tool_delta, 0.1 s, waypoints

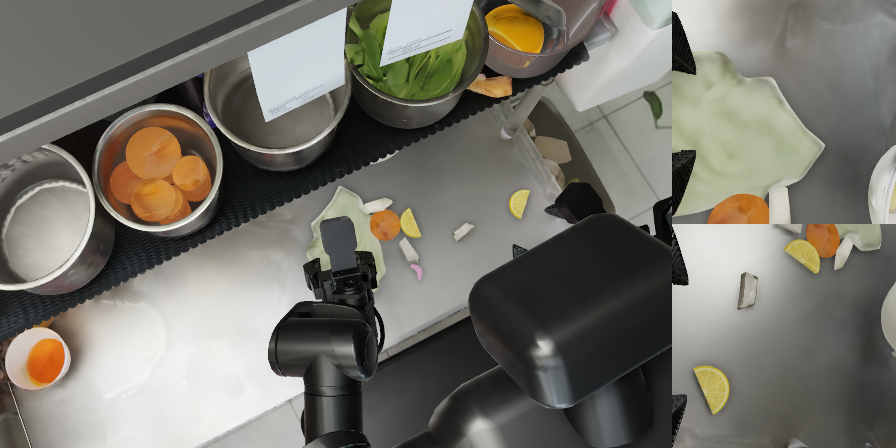R 317 1198 281, -41 83 38, 68 0 73, 79. L 1 1253 242, -10 86 50, 98 1 19, 55. Camera 1273, 0 97 24, 100 0 0

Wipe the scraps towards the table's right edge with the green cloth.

R500500500500501501501 L445505478499494498496
